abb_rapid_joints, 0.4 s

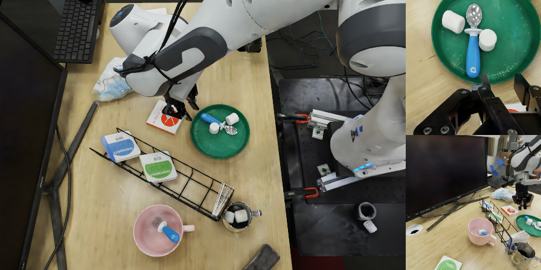R joints 1 29 -17 -111 17 112 3, 485 -103 81, -39 23 -89, 50 86 0, 36. Camera 454 275 851, 0 -37 -93, -100 1 0
MoveAbsJ [1.4,29.2,-17.5,-110.8,16.5,111.7,2.8], vmax, fine, tool0;
g_MoveTo 36.0;

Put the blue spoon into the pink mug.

MoveAbsJ [1.4,26.0,-18.6,-117.3,15.0,116.9,0.7], vmax, fine, tool0;
g_MoveTo 35.3;
